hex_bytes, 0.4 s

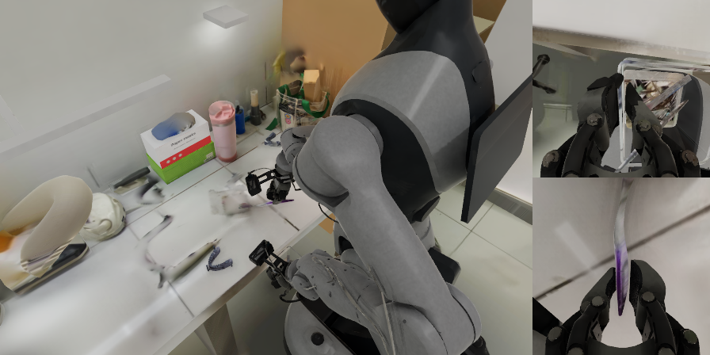R 25 877 689, -24 97 -9, -22 4 97, 14. L 27 928 446, -36 84 41, 63 -10 77, 2. Camera 893, 0 74 67, 100 0 0

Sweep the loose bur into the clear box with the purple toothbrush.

8047A480482B7F9792FFF800800800800800800FFF
